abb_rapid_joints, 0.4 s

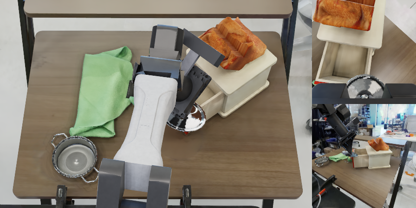R joints -7 131 113 -46 21 29, 508 -99 126, 37 -40 -84, -67 -74 6, 14. Camera -16 -63 1056, 50 2 -87, 4 -100 0
MoveAbsJ [-6.6,130.7,113.1,-46.1,21.0,29.3], vmax, fine, tool0;
g_MoveTo 14.0;

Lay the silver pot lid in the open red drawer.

MoveAbsJ [-7.5,137.0,125.9,-50.0,19.2,30.5], vmax, fine, tool0;
g_MoveTo 0.0;
